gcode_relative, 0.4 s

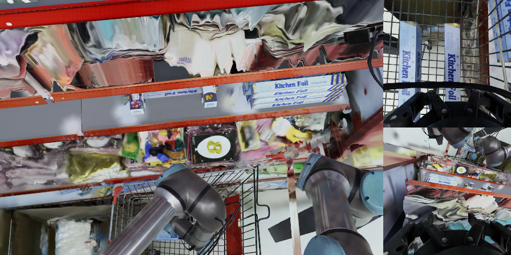R 321 -391 543, 53 -2 -85, 14 99 7, 87. L 297 55 -616, 1 -1 -100, 93 -38 1, 70. Camera 58 162 1226, 32 -16 -94, -45 -89 0

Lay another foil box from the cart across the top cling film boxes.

T1 G91 G1 X0.0 Y0.0 Z0.0 A0.0 B0.0 C0.0 S87.4
T2 G91 G1 X0.9 Y-0.6 Z-8.7 A0.0 B0.0 C0.0 S69.7
